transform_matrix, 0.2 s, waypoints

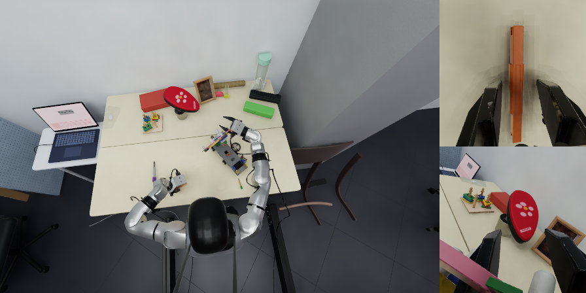R 465 -83 260, 58 81 -7, 77 -51 39, 39. L 224 189 13, 8 -24 -97, -94 -34 0, 30. Camera 45 -41 994, 38 -2 -93, -9 -100 -2
right matrix: -0.283 0.766 0.577 0.465 0.280 -0.509 0.814 -0.083 0.917 0.392 -0.071 0.260; gripper: 0.039
left matrix: 0.326 -0.942 0.082 0.224 -0.911 -0.336 -0.239 0.189 0.252 0.004 -0.968 0.013; gripper: 0.030

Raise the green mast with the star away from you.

right matrix: -0.285 0.766 0.576 0.465 0.279 -0.509 0.815 -0.083 0.917 0.393 -0.069 0.260; gripper: 0.038
left matrix: 0.326 -0.941 0.086 0.226 -0.910 -0.337 -0.241 0.189 0.256 0.000 -0.967 0.014
